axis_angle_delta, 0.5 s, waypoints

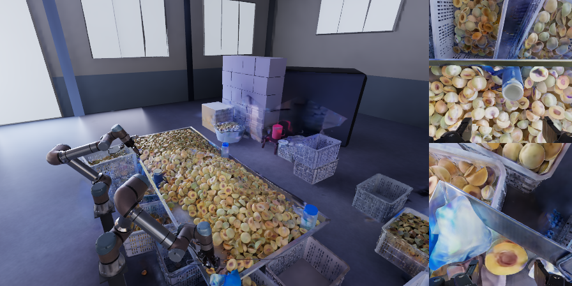R 518 -662 466, 8 -9 -99, -48 87 -12, 71. L 371 369 813, 48 0 -88, -1 100 -1, 88. Camera 106 -1429 1685, 45 79 -41, 87 -50 0

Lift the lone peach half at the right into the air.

right position: 0.0 -0.3 -3.5; rotation: 0.10 0.08 -0.99 0.5; gripper: 7.2
